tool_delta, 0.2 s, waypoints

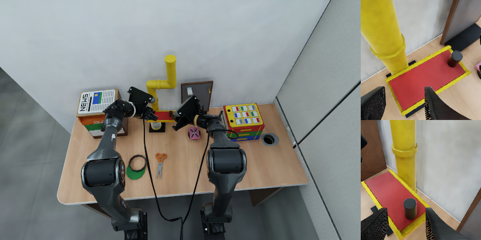R -35 764 544, -67 47 58, 65 -1 76, 40. L -157 744 546, 34 77 54, 86 -2 -51, 42. Camera 916, -2 83 55, 100 2 0

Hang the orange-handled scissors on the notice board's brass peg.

R499500497500499501501 L500500500500500500501
